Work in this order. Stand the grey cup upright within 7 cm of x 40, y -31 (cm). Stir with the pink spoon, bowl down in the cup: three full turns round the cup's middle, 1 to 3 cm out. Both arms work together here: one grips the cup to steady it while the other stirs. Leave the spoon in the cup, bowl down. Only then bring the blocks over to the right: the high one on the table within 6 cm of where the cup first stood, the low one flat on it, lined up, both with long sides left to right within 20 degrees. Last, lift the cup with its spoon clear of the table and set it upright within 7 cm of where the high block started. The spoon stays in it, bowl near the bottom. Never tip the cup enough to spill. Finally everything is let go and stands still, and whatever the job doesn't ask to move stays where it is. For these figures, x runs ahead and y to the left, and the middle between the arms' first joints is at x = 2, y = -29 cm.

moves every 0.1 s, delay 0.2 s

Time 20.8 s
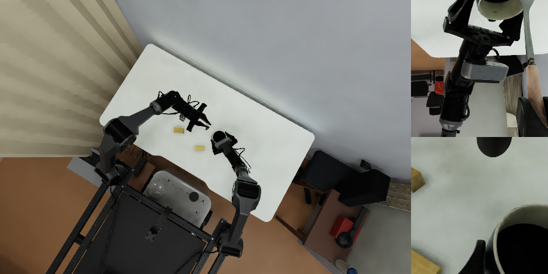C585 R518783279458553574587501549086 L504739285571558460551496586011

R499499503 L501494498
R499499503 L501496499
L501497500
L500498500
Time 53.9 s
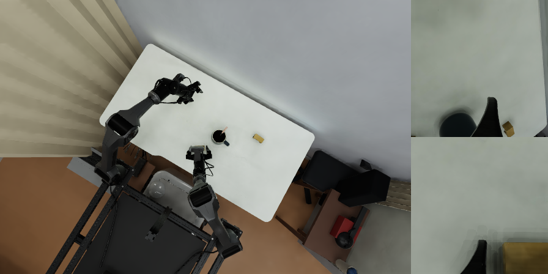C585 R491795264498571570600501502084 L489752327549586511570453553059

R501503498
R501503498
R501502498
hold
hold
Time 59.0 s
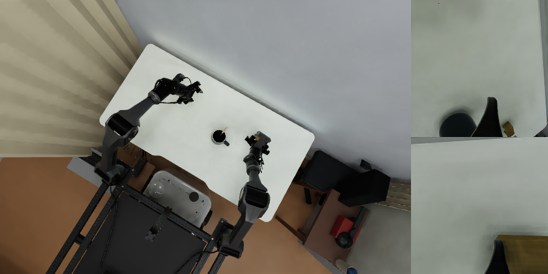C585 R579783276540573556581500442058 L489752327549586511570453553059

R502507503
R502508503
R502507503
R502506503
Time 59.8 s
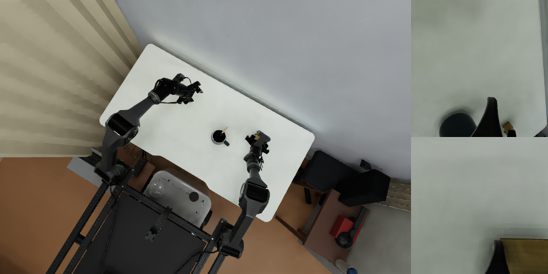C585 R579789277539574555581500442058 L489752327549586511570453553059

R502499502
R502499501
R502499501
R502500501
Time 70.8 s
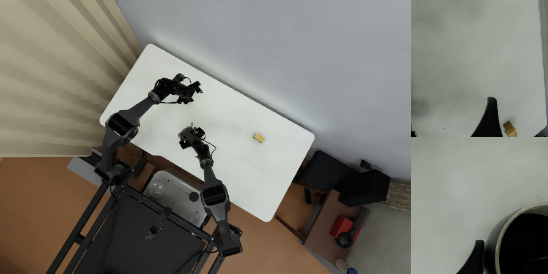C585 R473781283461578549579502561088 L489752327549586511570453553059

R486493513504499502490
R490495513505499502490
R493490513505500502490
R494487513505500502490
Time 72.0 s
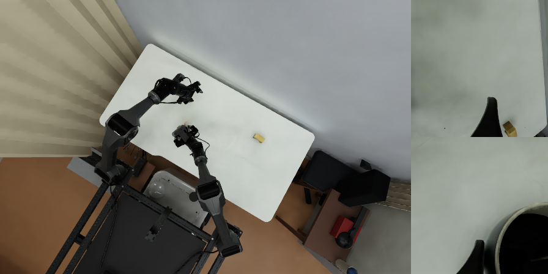C585 R466786286458576550577501563088 L489752327549586511570453553059

hold
hold
R500500501500500500514
R500500501500500500513
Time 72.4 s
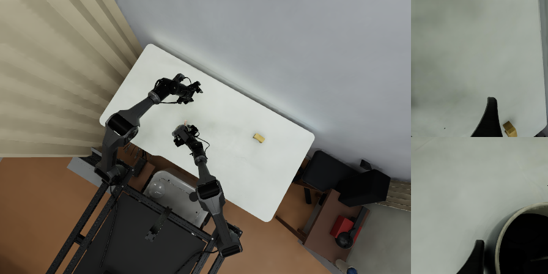C585 R466786287458576550577501563088 L489752327549586511570453553059

R500500501500500500509
hold
hold
hold
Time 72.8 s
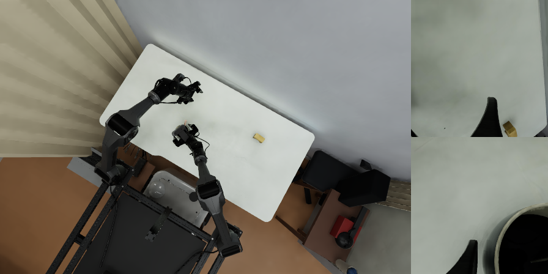C585 R466786287458576550577501563099 L489752327549586511570453553059

R506489492
R512478484
R519466476499499499500
R523457474
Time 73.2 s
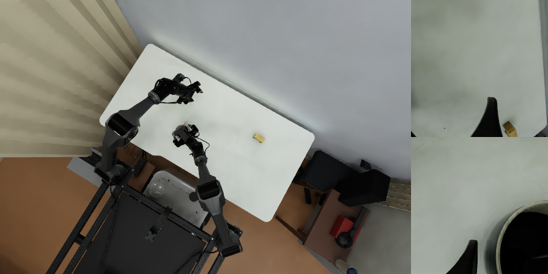C585 R467784284459577549577500564099 L489752327549586511570453553059

R524456474500501501500
R523459474501500502500
R514474483
R507487491
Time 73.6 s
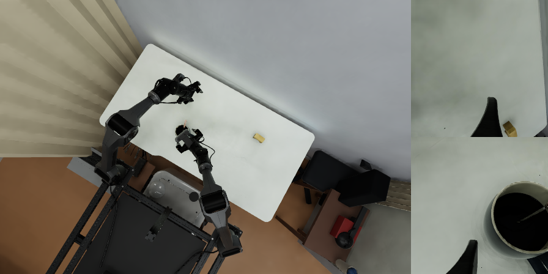C585 R475769276459577550577500564099 L489752327549586511570453553059

R502495496
R502497497
R501497498
R501497498
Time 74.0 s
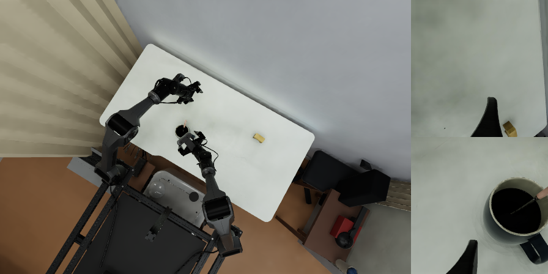C585 R476768275459576550577500564099 L489752327549586511570453553059

R501498499
R501498499
hold
hold
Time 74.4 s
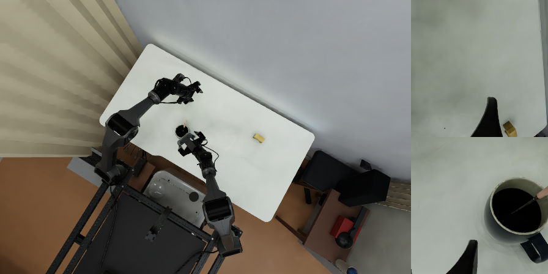C585 R476767274458576550577501564099 L489752327549586511570453553059

hold
hold
hold
hold
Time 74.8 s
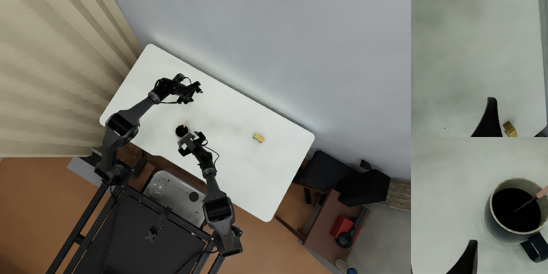C585 R476767274458576550577501564099 L489752327549586511570453553059

hold
hold
hold
hold
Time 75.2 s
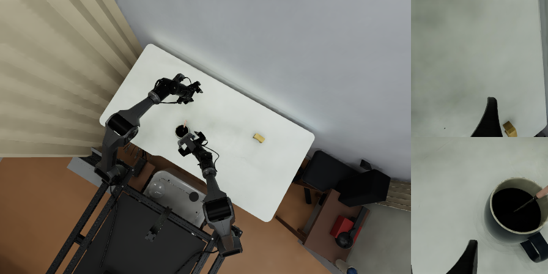C585 R476767274458576550577501564099 L489752327549586511570453553059

hold
hold
hold
hold
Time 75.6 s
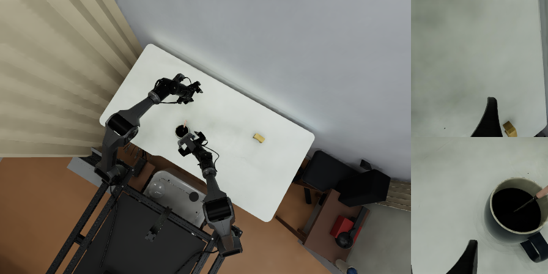C585 R476767274458576550577501564099 L489752327549586511570453553059

done
